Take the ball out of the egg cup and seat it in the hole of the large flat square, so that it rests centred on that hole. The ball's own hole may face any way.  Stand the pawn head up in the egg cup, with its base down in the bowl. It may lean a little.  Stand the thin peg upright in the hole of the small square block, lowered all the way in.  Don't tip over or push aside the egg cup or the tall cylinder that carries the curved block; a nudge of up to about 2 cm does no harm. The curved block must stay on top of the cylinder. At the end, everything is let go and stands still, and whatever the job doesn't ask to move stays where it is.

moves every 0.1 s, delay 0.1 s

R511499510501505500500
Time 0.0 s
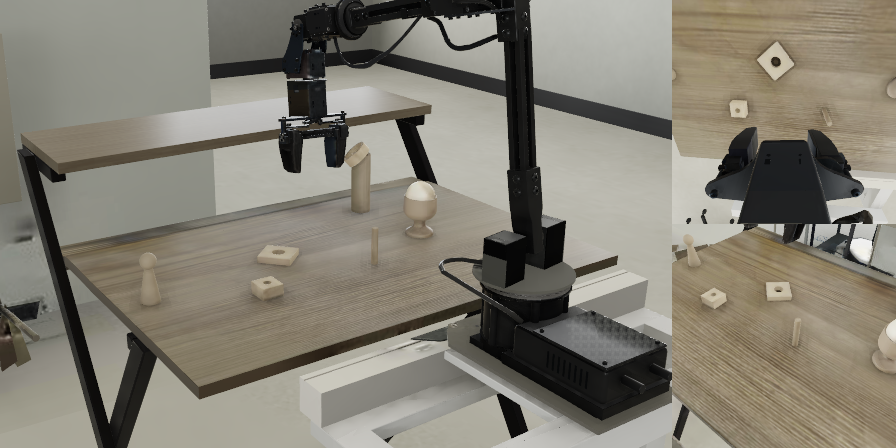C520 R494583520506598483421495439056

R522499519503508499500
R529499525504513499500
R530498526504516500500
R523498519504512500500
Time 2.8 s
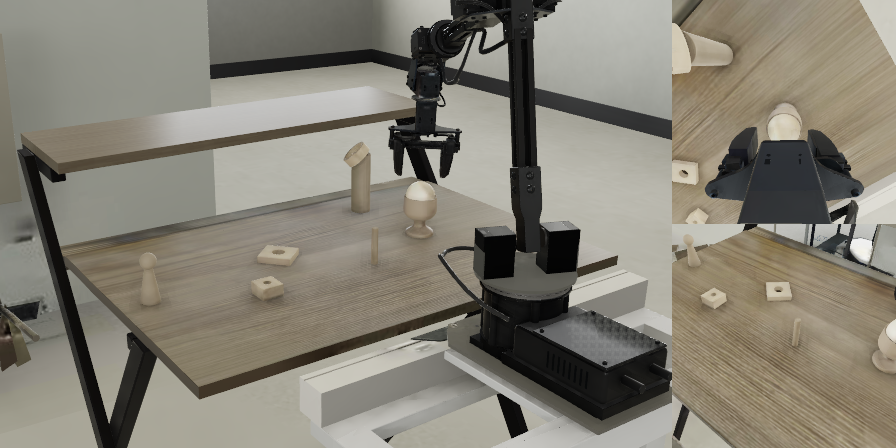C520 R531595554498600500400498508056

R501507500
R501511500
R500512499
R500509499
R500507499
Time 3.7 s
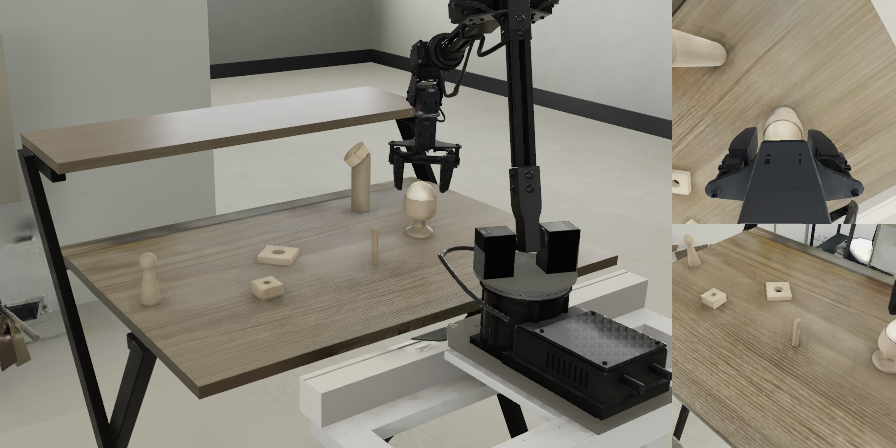C520 R531600554498600500400498508056

R500504499
R500503499500500499471
R500502499500500499471
R500501500500500499484
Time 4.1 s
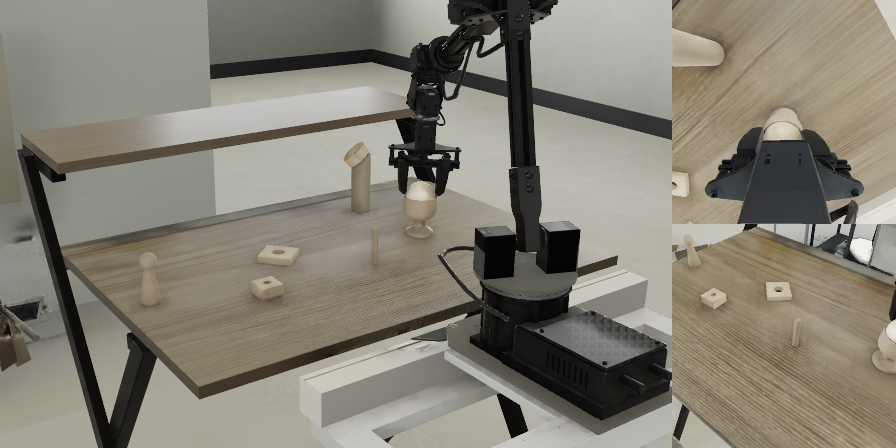C520 R531601554498600500400498508041

R500501500500501499490
R500501500500500499490
R500501500500500499490
hold
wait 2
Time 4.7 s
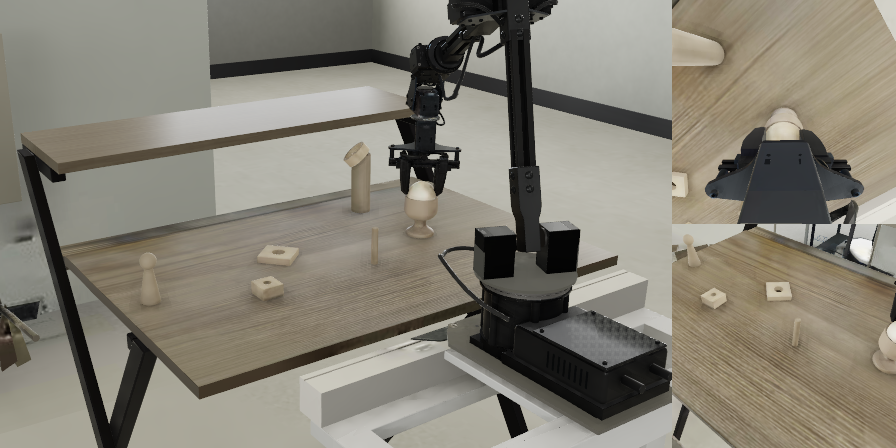C520 R531601554499600500400499508038

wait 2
R499495501
R499490503
R499485503
R499480501
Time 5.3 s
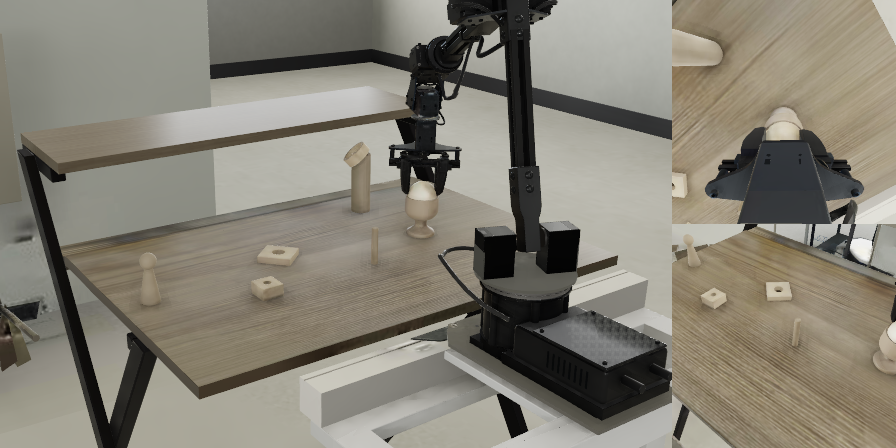C520 R532601554500600499400500508038

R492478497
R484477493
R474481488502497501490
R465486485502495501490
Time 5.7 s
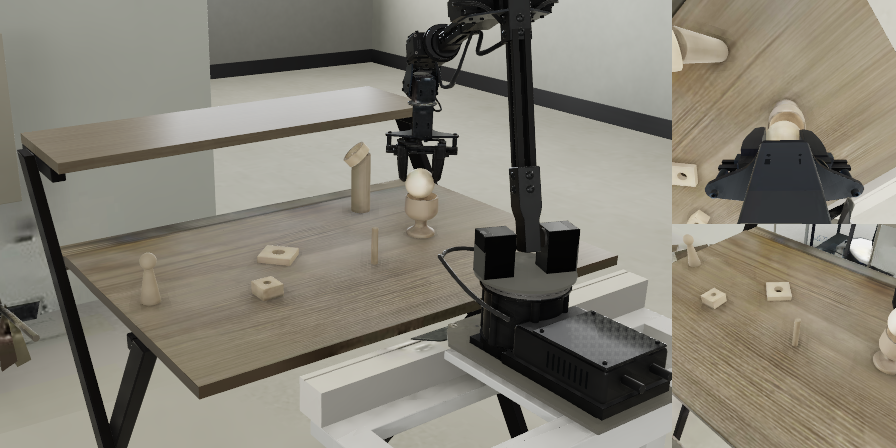C520 R529595553500600498400500510038

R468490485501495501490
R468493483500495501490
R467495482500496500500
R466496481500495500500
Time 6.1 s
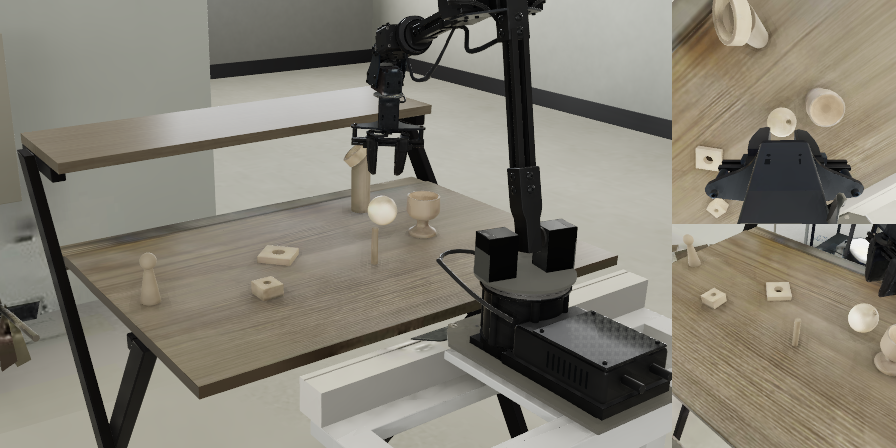C520 R516592549499600501400499506028

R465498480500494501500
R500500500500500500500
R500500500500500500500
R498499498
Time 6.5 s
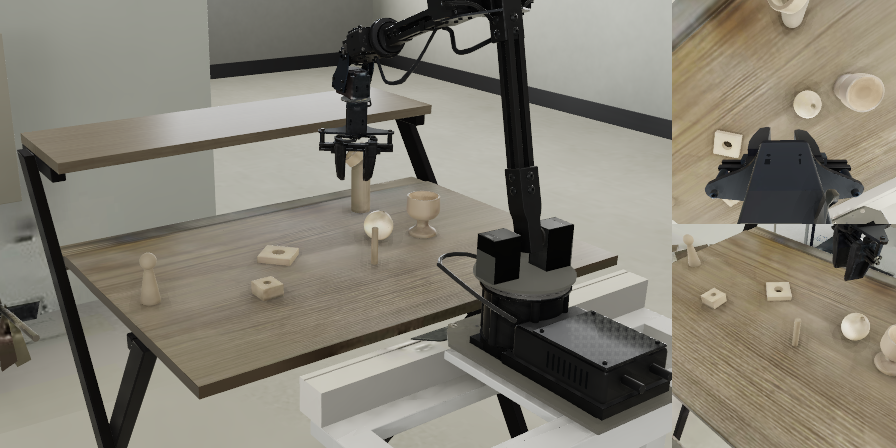C520 R508593544499600500400499502028

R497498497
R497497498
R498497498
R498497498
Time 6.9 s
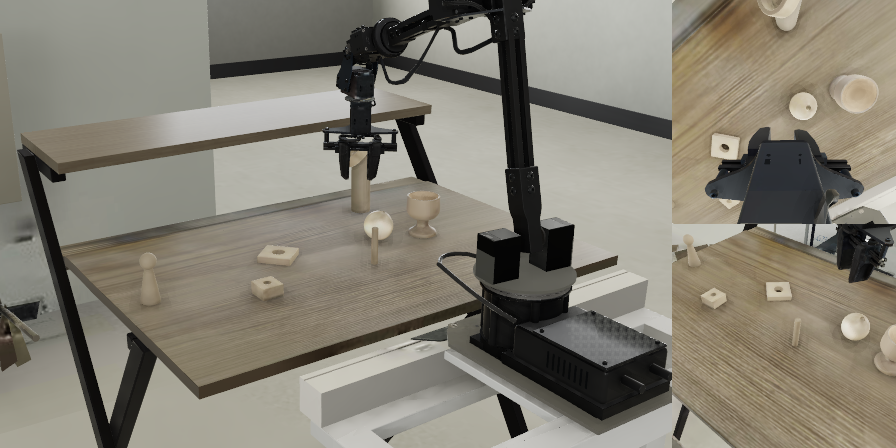C520 R509593544499600500400499502028

R504499501500506501528
R510501504500513501528
R512504505500516501517
R513505506500518501500
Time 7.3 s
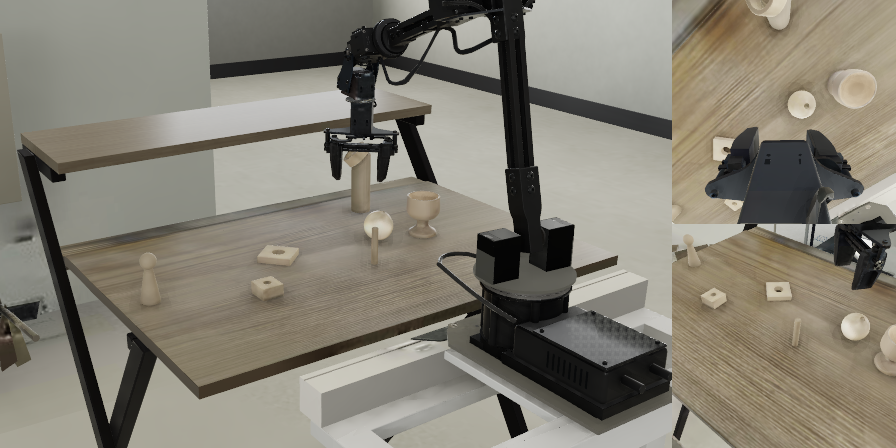C520 R510593544499600500401500512054

R511506506500518501500
R510508505500517500500
R508511504500517500500
R507513503499517501500
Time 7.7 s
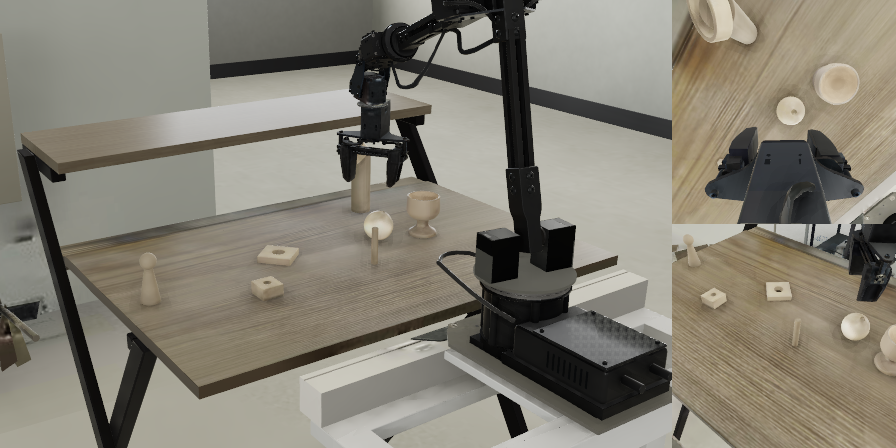C520 R513596546499600501407499536055

R505508502499510501500
R504508501499505500500
R502508501500504501500
R502509500500504501500
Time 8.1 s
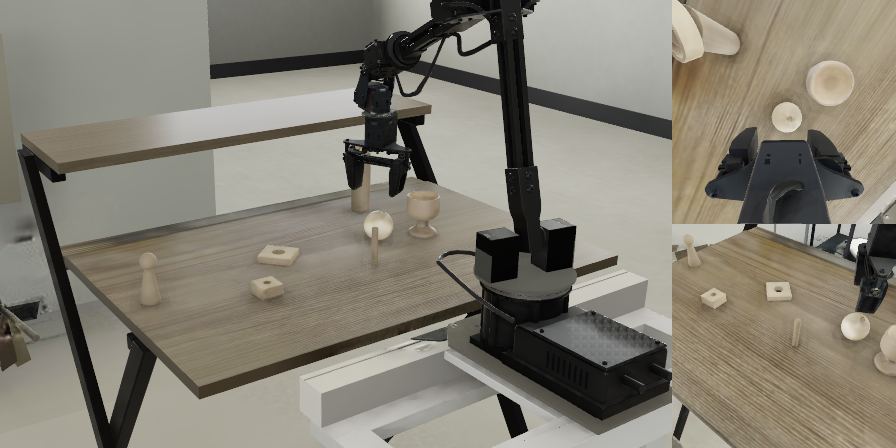C520 R514599547499600501412499547055

R502508500500503500500
R502508501499503500500
R502508501499504501500
R502507500500503500500
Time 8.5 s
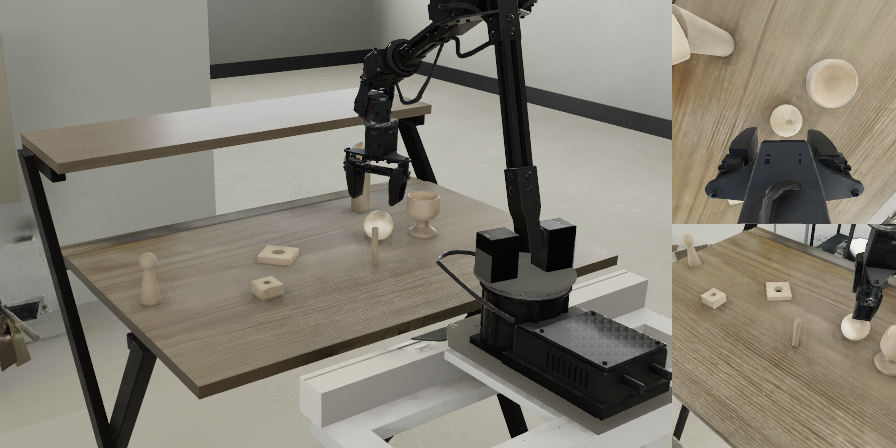C520 R514602547499600501413499550055

R503503501
hold
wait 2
R503508502
R503514502
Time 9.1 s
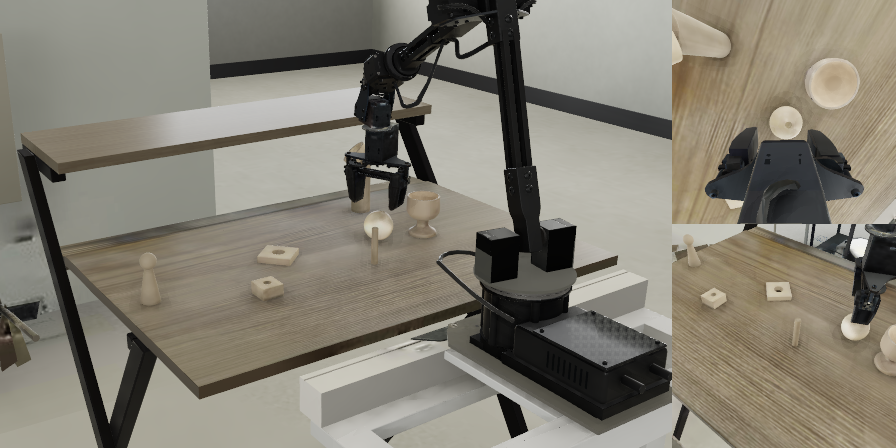C520 R515604547499600501414498551055

R504515501
R503511500
R502508500
R502508501
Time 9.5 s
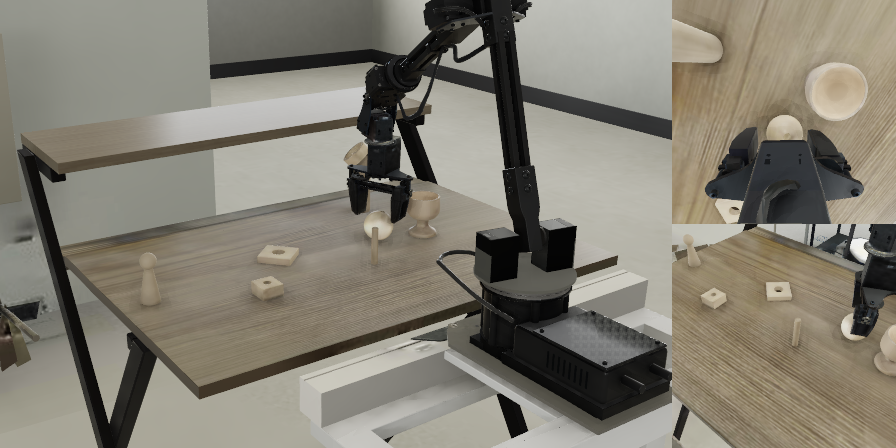C520 R516609548499600501415498552055

R502508501
R502509500
R502507499
R501505500
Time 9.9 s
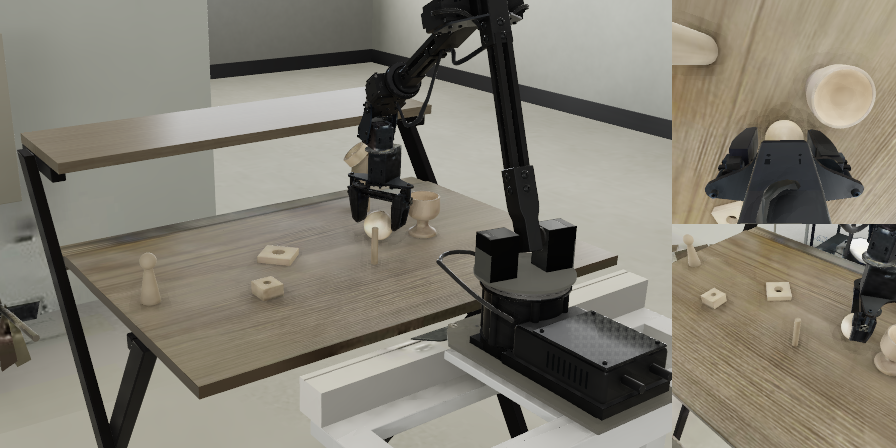C520 R516612548499600501415498552055

R501504500
R501503500499500501472
R502502500499500500472
R501501500500499500483
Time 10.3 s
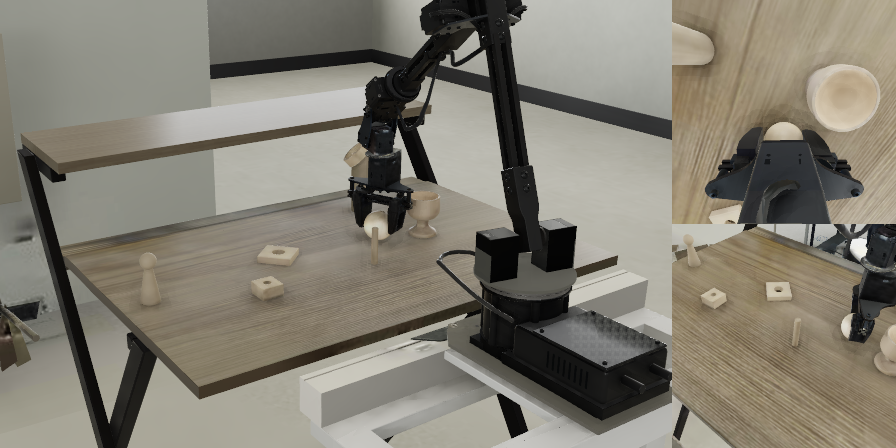C520 R516613548499600501415499552042

R501500500500499500488
R501501500499500500488
R501501500500500500488
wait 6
R499489499500498500490
R498478499500497500490
R486474493500491501490
R474471488501486501490
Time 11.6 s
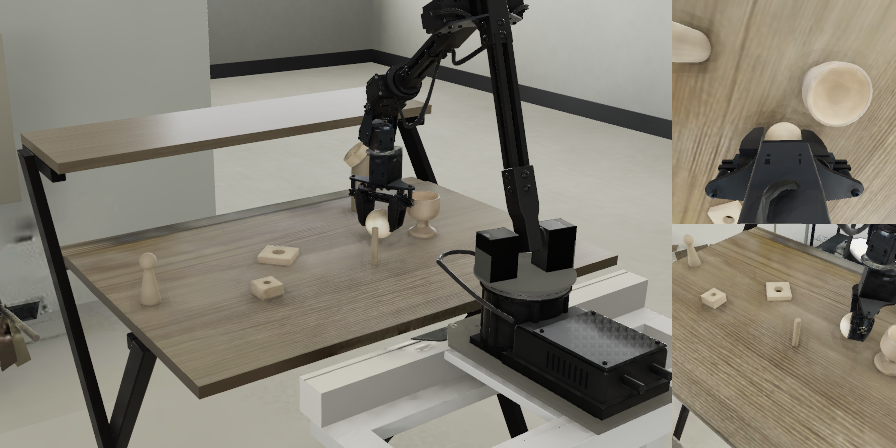C520 R516611547500600499415500552040

R467477484501481501490
R461482482501477501490
R463487481500477500490
R463489482500477501490
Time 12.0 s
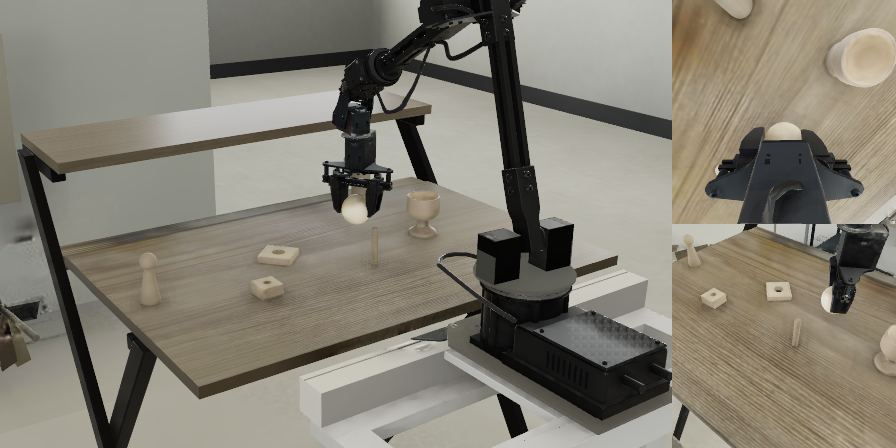C520 R506604541500600498407501536040

R462492481500477501490
R463495480500478501490
R474497486500484500490
R477501487500487500490
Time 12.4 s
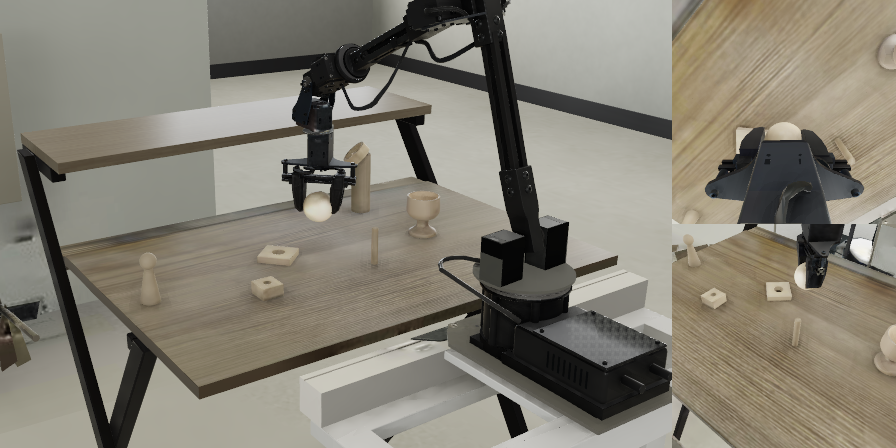C520 R494602535499600500401499512040

R478503487499488500490
R478504487499488500490
R480502489500489500490
R486501492500492500490
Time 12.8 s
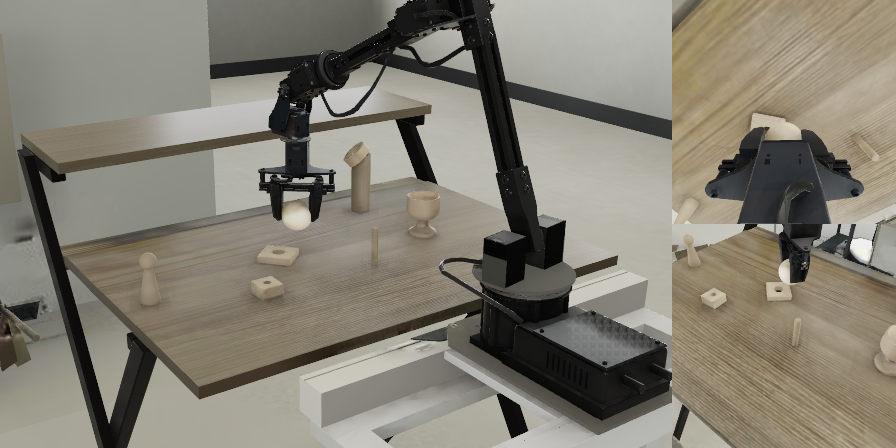C520 R487604532500600499400500502040

R490503494500494501490
R492505496500495501490
R493506495500495500490
R494506495500495500490
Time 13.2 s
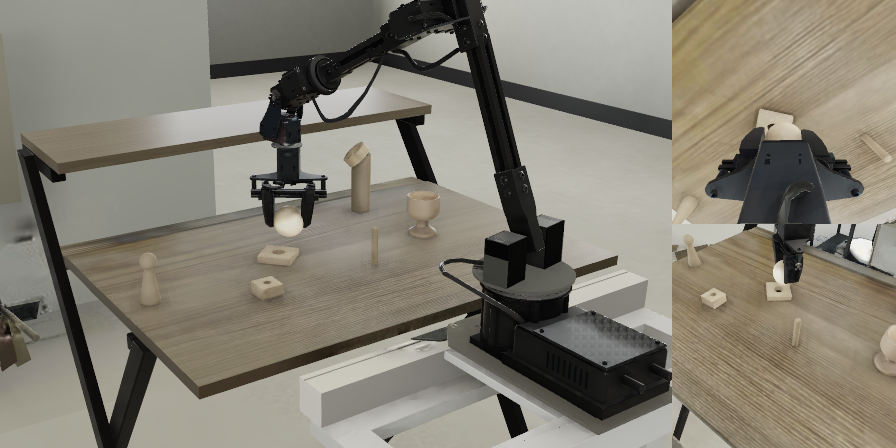C520 R485605530500600498400500500040

R493506495500496500490
R493505496500496501490
R494504496500496501490
R495502496500496500490
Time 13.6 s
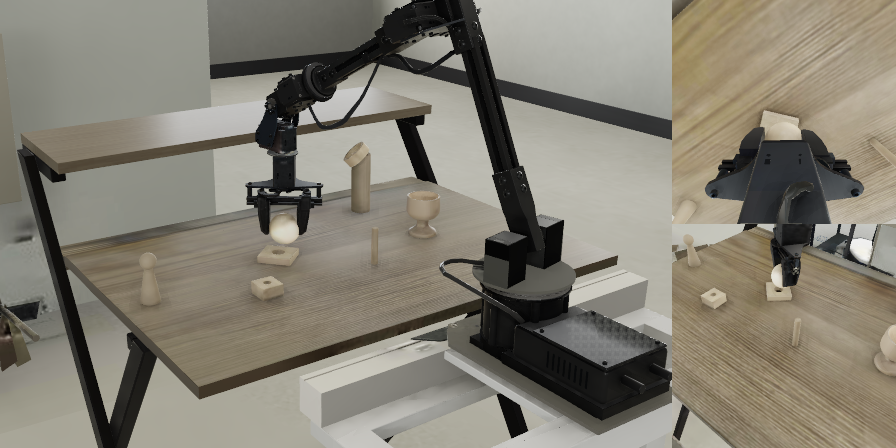C520 R483608530500600499400500499040

R495500496500496500490
R495499497500497501490
R495498497500497501490
R495498497500497500490
R497498498
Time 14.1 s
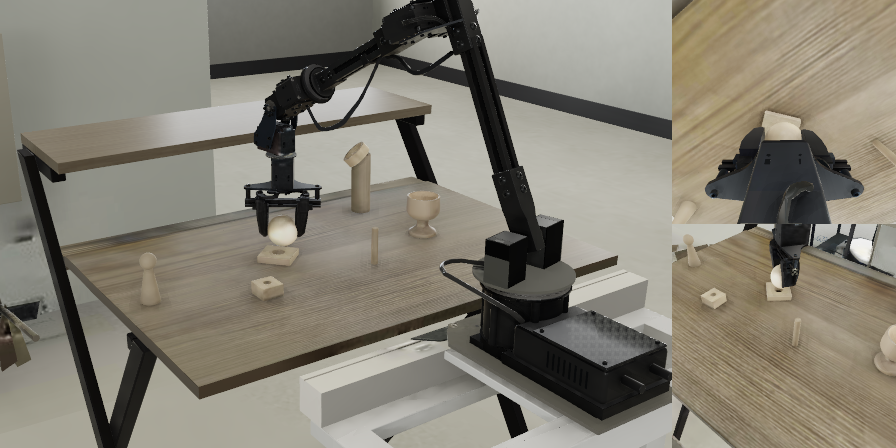C520 R483608530499600499400499498040

R499500498
hold
hold
R499502501
R499506501
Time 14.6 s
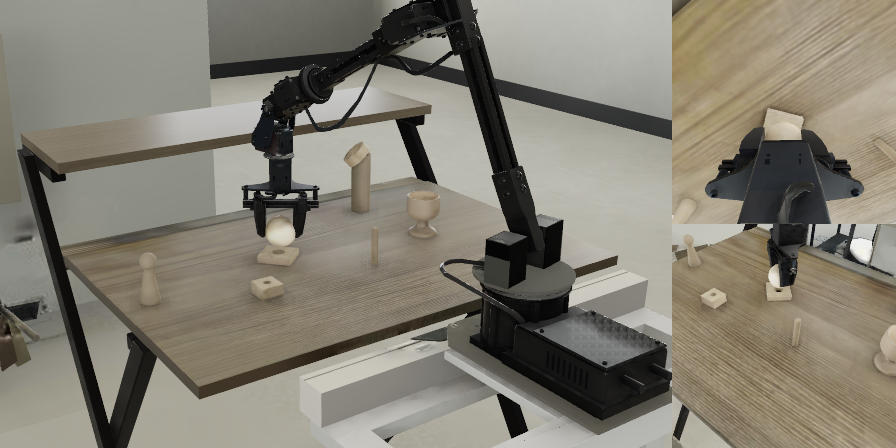C520 R482608529500600499400500497040

R499505501
R499504501
R499504501
R499503501
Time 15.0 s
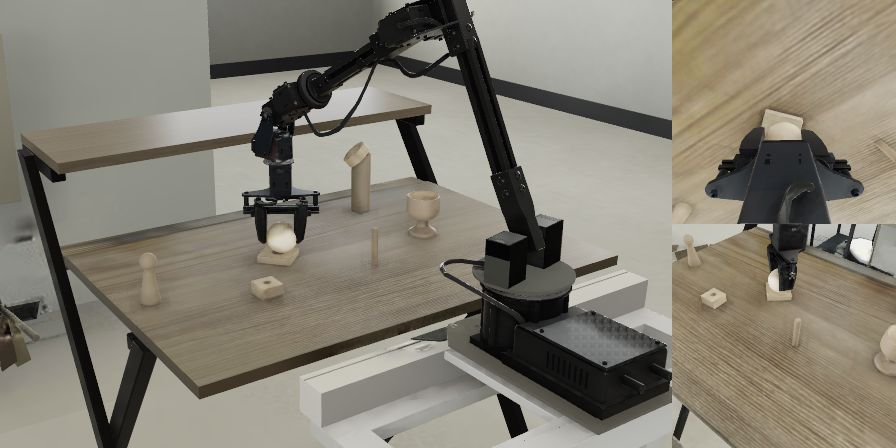C520 R483610529501600498400501497040

R500502500
R500502501500499501517
R499501501501499501517
R499501501501500500512
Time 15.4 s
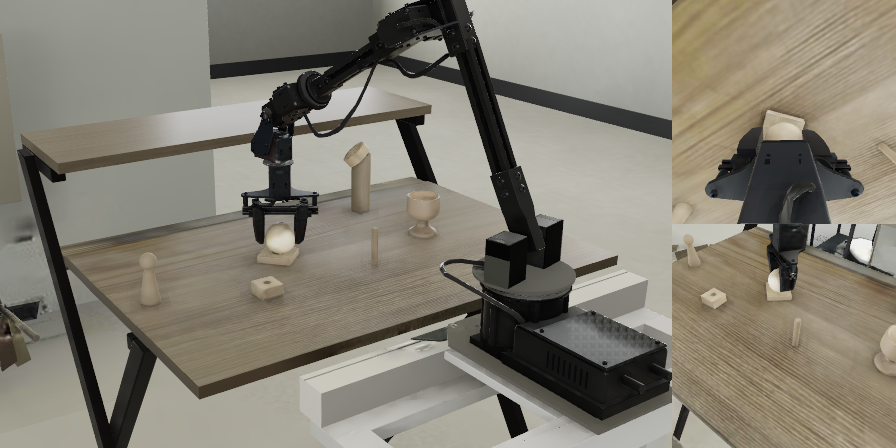C520 R482611529500600498400500495049

hold
hold
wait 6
R499490502
R497480503
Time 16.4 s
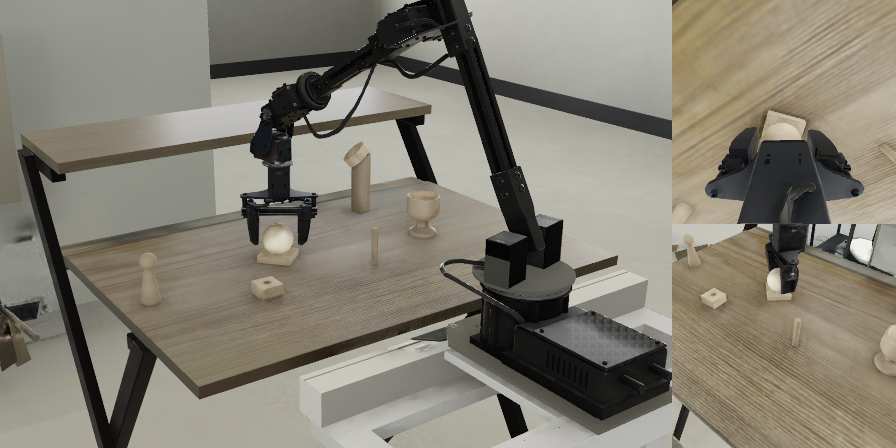C520 R482611529500600498400500495055

R496472501
R497468498
R488469489500499501500
R479472480500498501500
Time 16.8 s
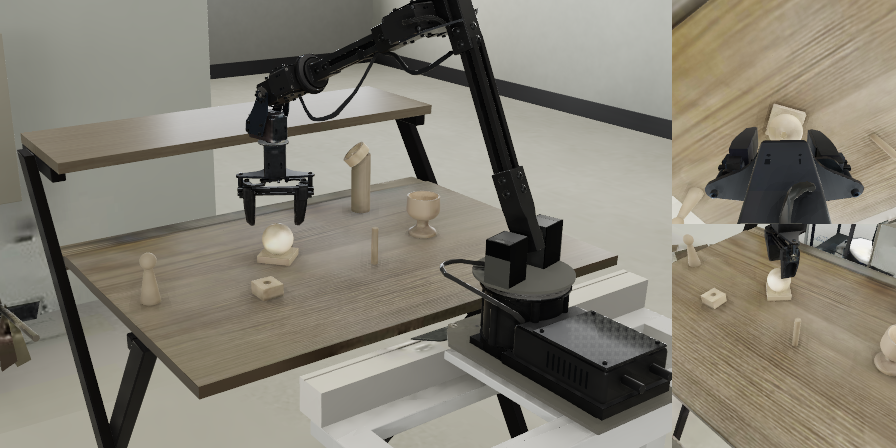C520 R480602529500600497400500494055

R474480474501497501483
R473485473501498501483
R476488474500499500490
R476491475500499500500
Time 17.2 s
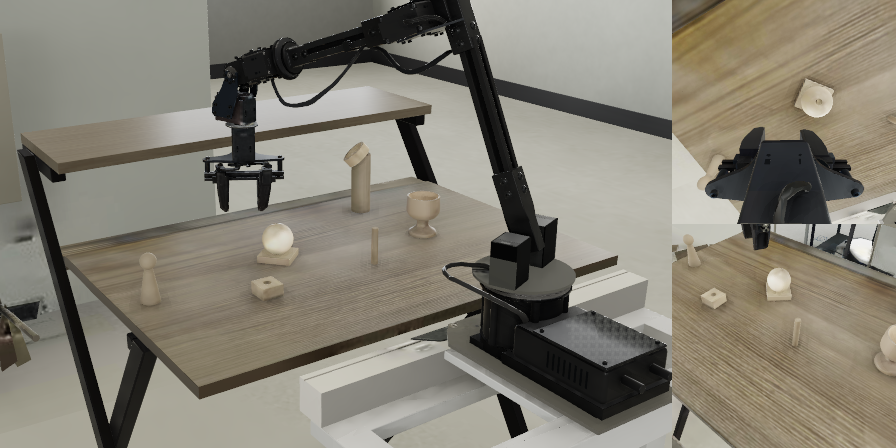C520 R470595520499600498401499485040

R475493474500499500500
R477496474499500499500
R476500474500500499500
R475500474500499500500
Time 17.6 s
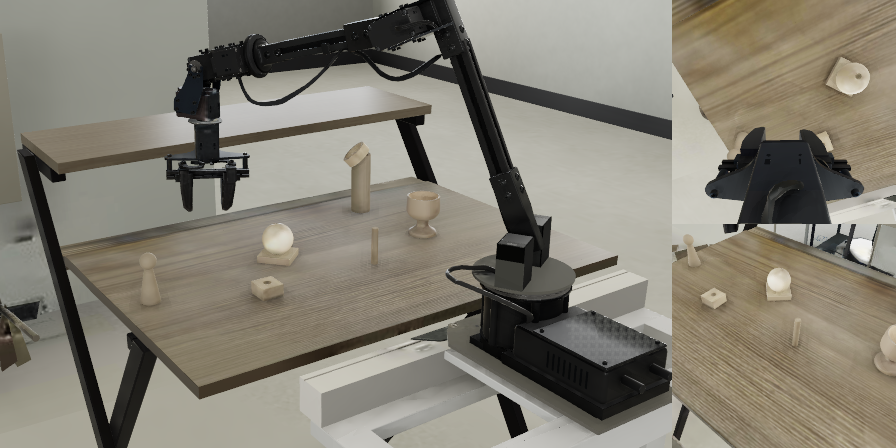C520 R460593510498600498402498481039

R477501474
R480504477500501499500
R483506482500501499500
R487506485
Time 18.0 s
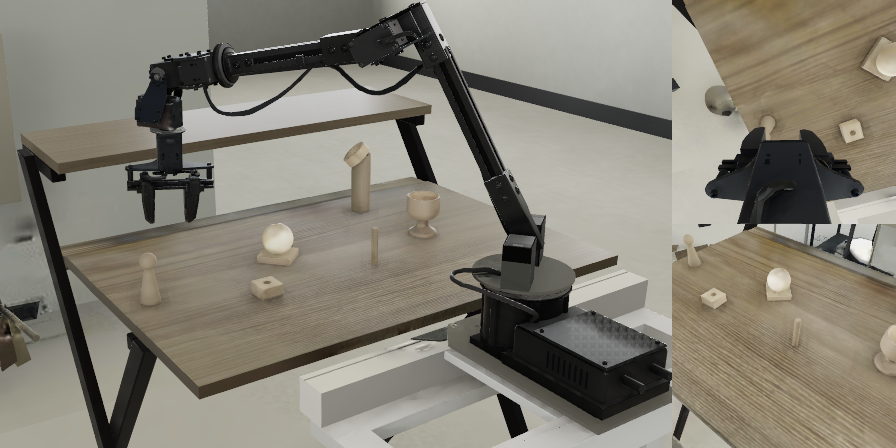C520 R451593500497600498403497476039

R490505488
R494503492500502498500
R497505496
R498507499500504499500
